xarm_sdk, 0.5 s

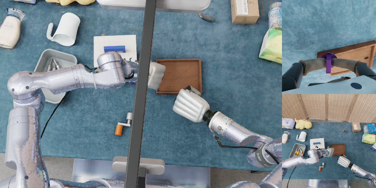R 352 -142 74, 45 -11 -89, 24 97 0, 7, tips 4 104 104, -9 115 135, -17 88 82, -34 80 76, -54 84 76. L 404 49 128, 22 63 -75, 9 -78 -62, 57, tips -8 91 132, 6 139 149, 12 80 78, 30 77 73, 48 81 67. Camera 2 -10 1221, 30 3 -95, 9 -100 0
right.set_servo_cartesian([352.2, -142.4, 73.6, -179.8, 27.3, 166.3])
right.set_gripper_position(61)
right.move_thumb(3.7, 103.8, 103.7)
right.move_index(-8.8, 114.9, 134.5)
right.move_middle(-16.5, 87.8, 82.0)
right.move_ring(-33.8, 79.6, 75.5)
right.move_little(-53.7, 84.2, 75.6)
left.set_servo_cartesian([404.1, 49.1, 128.1, -140.2, -13.1, -4.5])
left.set_gripper_position(515)
left.move_thumb(-8.2, 90.9, 131.8)
left.move_index(6.3, 139.3, 148.6)
left.move_middle(12.3, 80.4, 77.7)
left.move_ring(30.5, 76.8, 72.7)
left.move_little(47.7, 81.3, 66.6)

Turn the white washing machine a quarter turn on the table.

right.set_servo_cartesian([358.3, -81.9, 89.6, -177.4, 41.7, 174.9])
right.set_gripper_position(0)
right.move_thumb(3.6, 103.7, 104.1)
right.move_index(-8.8, 114.3, 134.2)
left.set_servo_cartesian([426.9, 68.2, 184.5, -158.7, -11.7, 1.6])
left.set_gripper_position(783)
left.move_thumb(-7.5, 83.6, 137.6)
left.move_index(5.2, 149.5, 148.0)
left.move_middle(12.3, 80.4, 77.6)
